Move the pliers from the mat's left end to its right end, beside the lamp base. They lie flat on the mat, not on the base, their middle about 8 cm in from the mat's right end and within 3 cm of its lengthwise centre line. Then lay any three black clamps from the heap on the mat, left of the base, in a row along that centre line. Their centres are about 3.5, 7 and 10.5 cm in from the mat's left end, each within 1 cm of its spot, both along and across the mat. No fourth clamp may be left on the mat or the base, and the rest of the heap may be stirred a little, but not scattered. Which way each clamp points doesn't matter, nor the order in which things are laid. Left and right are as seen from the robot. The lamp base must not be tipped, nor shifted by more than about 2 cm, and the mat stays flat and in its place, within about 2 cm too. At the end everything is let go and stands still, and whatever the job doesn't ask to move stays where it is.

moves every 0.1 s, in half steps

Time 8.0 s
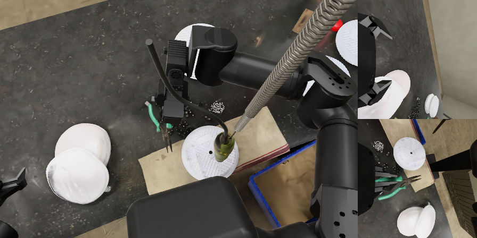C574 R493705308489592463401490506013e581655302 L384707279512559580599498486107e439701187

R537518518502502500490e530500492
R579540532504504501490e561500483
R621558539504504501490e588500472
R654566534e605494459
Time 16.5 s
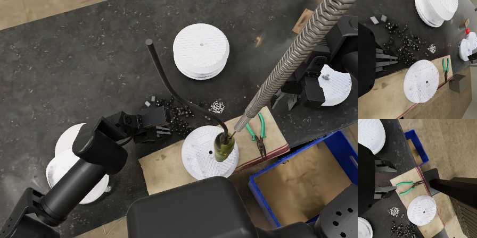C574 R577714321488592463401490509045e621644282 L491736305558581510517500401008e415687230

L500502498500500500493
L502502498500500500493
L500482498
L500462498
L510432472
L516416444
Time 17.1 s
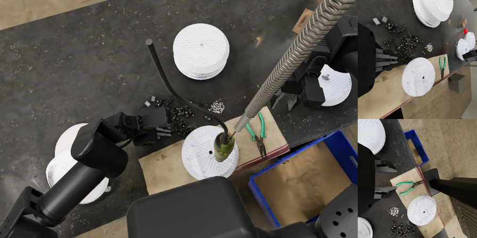C574 R577714321488592463401490509045e621644282 L492728301558581510518499402008e414687230

L513444458
L503480486
L496498501
L498496502
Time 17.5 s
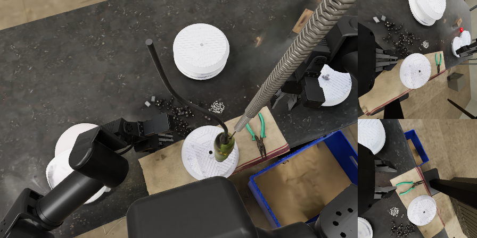C574 R577714321488592463401490509045e621644282 L494723297558581510517500401008e412686228

L498496502
hold
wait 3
L509520457500508502493e491504476
L531550370500522502493e477508427
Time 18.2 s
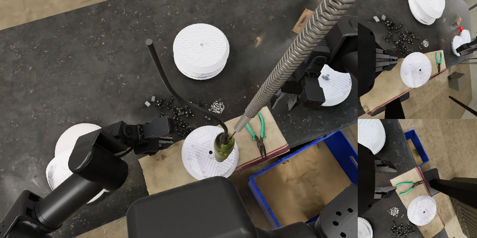C574 R577714321488592463401490509045e621644282 L494725292557581509513502401008e411686226

L541556333496526499493e473506410
L526534391495514497493e484502443
L507510467
L501502496
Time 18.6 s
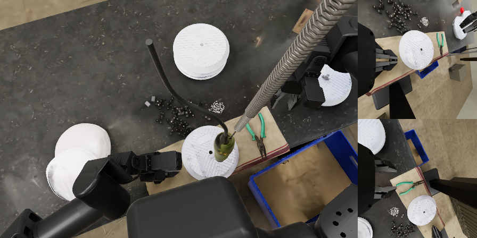C574 R577714321488592463401490509045e621644282 L498730275559581503505500400008e408687216

L501502496
hold
hold
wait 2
L500512500
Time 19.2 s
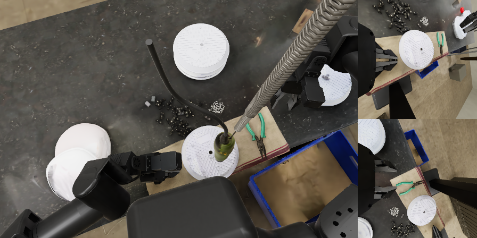C574 R577714321488592463401490509045e621644282 L499730275559581503505500400007e408687216

L500524502
L498532502
L498524500
L498512498498500502515
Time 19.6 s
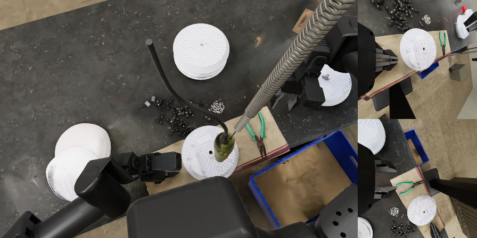C574 R577714321488592463401490509045e621644282 L498735275559581503505500400008e408687215

L500504498500500502515
L500500500500500500512
hold
hold
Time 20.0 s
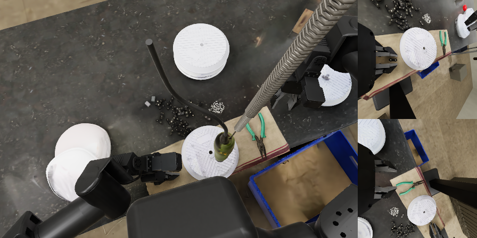C574 R577714321488592463401490509045e621644282 L499735275559581503505500400021e409687215

hold
hold
L500480502
L500460502
L496434536
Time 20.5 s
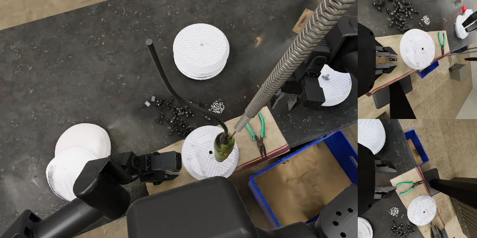C574 R577714321488592463401490509045e621644282 L498732274559581502505499400021e408687216

L491420570
L493444560
L498476528
hold
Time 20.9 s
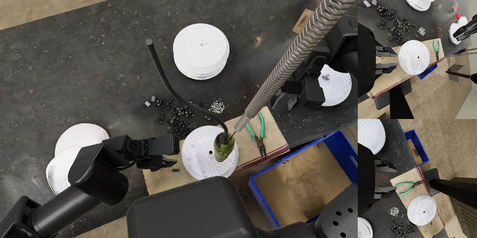C574 R577714321488592463401490509045e621644282 L497722283559581503505500400021e409685224

hold
hold
L504502509e505500507
L515508534500492498500e516502522
L529516566501484496500e530506541
